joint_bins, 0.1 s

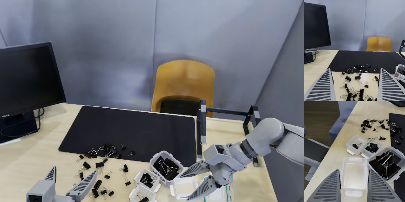R joints -23 -70 -77 -108 31 -11 67, 409 -101 84, -15 63 -76, 97 23 0, 75. L joints 159 19 -15 -167 -26 22 17, 366 260 187, 93 1 -36, 2 -100 2, 119. Camera 20 12 800, 76 5 -65, 9 -100 3

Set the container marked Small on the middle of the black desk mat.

133 126 131 123 132 122 132 118 128 128 128 128 128 128 128 252
